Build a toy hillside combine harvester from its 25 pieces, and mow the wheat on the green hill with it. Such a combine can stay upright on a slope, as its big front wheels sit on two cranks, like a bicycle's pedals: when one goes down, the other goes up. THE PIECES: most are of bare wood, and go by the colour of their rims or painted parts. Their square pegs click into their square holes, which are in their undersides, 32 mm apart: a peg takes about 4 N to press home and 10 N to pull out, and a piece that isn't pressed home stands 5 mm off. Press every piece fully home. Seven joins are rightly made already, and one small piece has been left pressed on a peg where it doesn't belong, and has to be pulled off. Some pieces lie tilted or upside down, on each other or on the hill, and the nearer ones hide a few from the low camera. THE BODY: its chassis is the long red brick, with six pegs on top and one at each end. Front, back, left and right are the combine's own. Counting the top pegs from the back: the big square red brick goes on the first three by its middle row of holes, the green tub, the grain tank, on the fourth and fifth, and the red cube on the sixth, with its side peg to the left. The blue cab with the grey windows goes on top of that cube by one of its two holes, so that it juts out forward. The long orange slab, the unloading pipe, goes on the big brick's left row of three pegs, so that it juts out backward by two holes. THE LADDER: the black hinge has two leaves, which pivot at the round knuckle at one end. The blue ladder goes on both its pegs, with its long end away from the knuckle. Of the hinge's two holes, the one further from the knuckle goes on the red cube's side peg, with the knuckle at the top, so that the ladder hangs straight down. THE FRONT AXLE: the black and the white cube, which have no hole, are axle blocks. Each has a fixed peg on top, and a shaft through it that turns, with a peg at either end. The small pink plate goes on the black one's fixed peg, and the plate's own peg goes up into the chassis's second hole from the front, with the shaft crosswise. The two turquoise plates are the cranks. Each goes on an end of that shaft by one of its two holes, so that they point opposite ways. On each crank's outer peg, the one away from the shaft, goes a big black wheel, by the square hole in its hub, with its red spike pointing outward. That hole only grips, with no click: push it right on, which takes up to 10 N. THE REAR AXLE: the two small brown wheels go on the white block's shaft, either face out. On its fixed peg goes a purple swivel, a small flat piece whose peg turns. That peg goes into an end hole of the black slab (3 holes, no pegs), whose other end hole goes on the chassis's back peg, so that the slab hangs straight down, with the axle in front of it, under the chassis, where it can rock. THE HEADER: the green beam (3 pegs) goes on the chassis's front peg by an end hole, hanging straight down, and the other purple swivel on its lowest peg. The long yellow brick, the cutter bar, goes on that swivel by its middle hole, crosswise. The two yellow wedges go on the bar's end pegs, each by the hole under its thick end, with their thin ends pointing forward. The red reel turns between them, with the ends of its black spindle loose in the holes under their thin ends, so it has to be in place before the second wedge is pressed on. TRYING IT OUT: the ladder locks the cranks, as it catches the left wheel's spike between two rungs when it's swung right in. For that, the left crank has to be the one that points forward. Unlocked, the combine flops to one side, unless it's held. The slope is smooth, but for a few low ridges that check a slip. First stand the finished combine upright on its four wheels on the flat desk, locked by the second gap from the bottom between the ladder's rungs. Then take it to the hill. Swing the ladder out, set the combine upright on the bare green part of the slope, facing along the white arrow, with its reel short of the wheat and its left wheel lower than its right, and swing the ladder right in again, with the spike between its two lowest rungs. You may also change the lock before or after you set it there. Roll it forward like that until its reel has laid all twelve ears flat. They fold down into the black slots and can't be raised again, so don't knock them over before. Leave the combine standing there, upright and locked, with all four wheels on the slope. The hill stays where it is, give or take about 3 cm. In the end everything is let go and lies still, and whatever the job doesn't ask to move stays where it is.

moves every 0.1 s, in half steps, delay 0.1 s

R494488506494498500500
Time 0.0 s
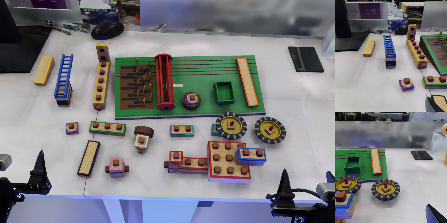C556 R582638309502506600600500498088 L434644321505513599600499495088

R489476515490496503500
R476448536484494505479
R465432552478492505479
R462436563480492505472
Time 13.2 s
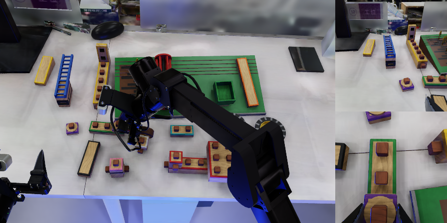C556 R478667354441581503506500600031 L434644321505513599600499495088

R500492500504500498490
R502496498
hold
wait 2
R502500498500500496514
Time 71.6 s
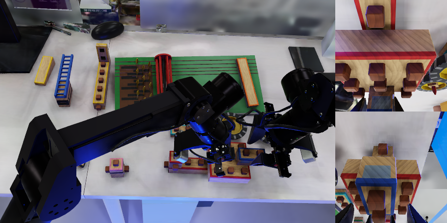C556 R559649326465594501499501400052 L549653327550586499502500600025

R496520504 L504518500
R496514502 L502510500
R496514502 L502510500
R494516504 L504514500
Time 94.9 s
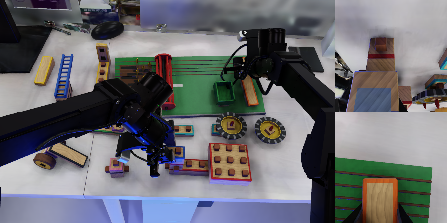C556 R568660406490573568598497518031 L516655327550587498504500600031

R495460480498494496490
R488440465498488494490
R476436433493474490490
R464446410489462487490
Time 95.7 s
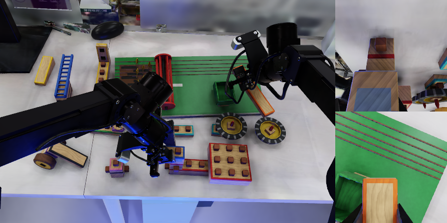C556 R561646382479581555587490547031 L516655327550587498504500600031

R468484376487454491490
R468488374488452493490
R466496374488448493490
R462504376488444495490
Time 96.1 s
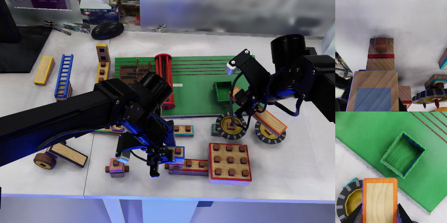C556 R556643359471586541570490571031 L516655327550586498504500600031

R458512374488438497490
R456514375488434499490
R458514374488432501490
R460514374488432503490
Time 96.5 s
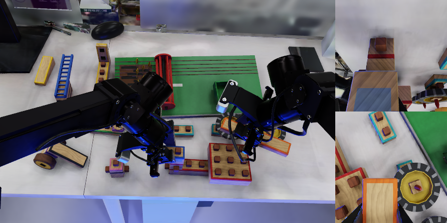C556 R549644337461589522538494592031 L516655327550586498504500600031

R467518392490444505490
R474522409492454506490
R486522445494472506490
R492518468496486504490
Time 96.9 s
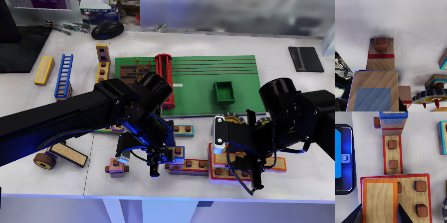C556 R544648320455589504506499600031 L516655327550586498504500600031

R493510484496494502490
R496504492
R496500494
R496500492
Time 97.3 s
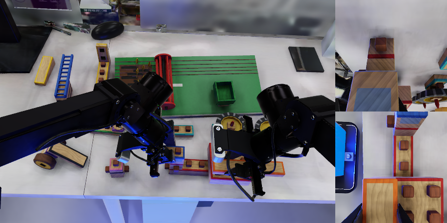C556 R543649318455589502502499600031 L516655327550586498504500600031

R496500492
R498500492
R498500494
R498502494
hold
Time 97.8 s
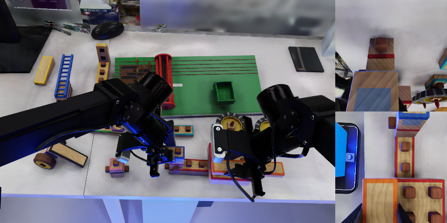C556 R543649317454589501502500600031 L516655327550586498504500600031

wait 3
R504506500500500502490
R506510502
R504512506500502502490
R502512508
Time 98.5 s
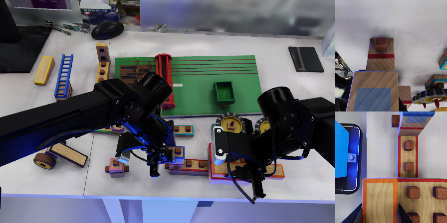C556 R543651317453588500502502600031 L516655327550586498504500600031

R500510506
R500506504
R500506504
R500510504
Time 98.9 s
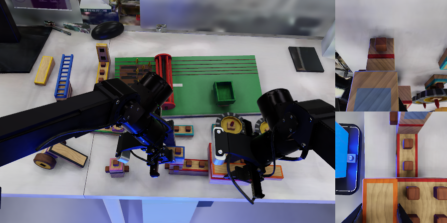C556 R544652317453588500503502600031 L516655327550586498504500600031

R500510504
R500508504
R502508502
R504508502
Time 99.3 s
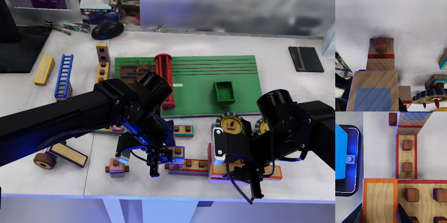C556 R543653317452588500502501600031 L516655327550586498504500600031

R504508502
R504508502
R504508502
R504508502
R504508502
R504508502
R506506502
R508504501
R512504503
R514504503
R514504503
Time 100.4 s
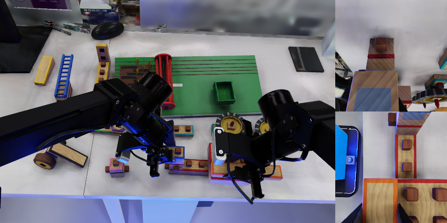C556 R544653318451587500503501600031 L516655327550586498504500600031

R510502501
R508502503
R504502504
R506502500
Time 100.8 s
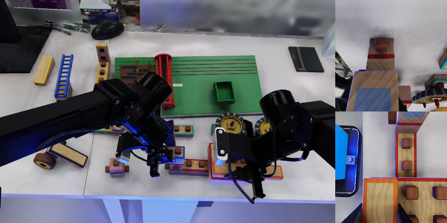C556 R544653318451587500502502600031 L516655327550586498504500600031

R506502498
R504504500
R504504502
R504502502
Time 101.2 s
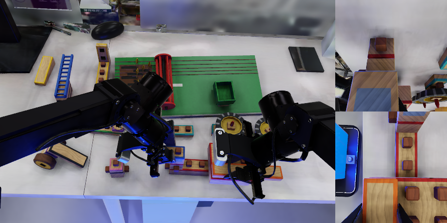C556 R544654318451587500502501600031 L517655327550586498504500600031

R504502502
R504502502
R504502502
R504502502
R504500502
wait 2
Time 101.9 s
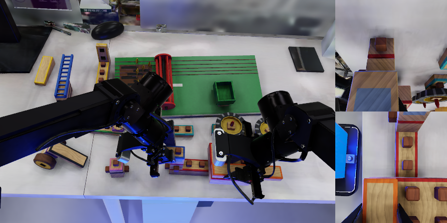C556 R544654318452588500502501600031 L517655327550586498504500600031

hold
L498504500
L498508498498500502490
R504510498 L490526493495500508490
R504520496498500498490 L483544485489500513490
R509532489494500494490 L485540487491500513490
R513542485489500491490 L485538487491500513490
R513540485489500491490 L485538487491500513490
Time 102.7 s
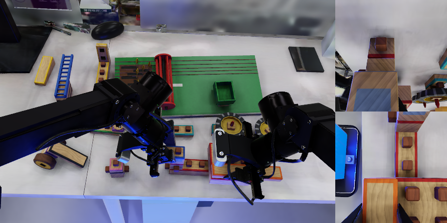C556 R544655318451587500502501600031 L517655327551586497504501600031

R513536485491500491490 L485538487493500512490
R513530485491500491490 L485538487493500512490
R513530487491500491490 L485538487493500512490
R513530485491500491490 L485538487493500512490
R508512494498500494490 L492518493497500508490
R500492504504500498490 L500500498502500502490
R502496502 L500500500
L500500500502500502490
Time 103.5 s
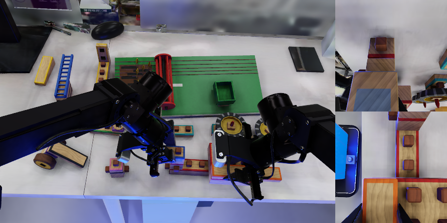C556 R544656317451587500502502600031 L517655327551586497504501600031

hold
hold
hold
hold
hold
